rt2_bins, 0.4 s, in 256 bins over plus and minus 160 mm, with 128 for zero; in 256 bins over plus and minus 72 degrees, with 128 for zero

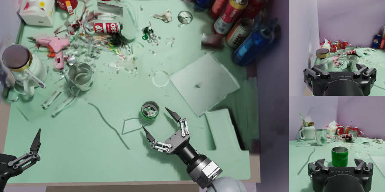R 460 -91 34, 77 60 -23, 61 -79 0, 89. L 416 252 174, 94 -17 -29, -18 -98 2, 102. Camera 302 -5 843, 27 -7 -96, -1 -100 6

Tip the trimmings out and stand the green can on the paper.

0 136 134 125 128 128 128 36 128 128 128 128 128 128 0
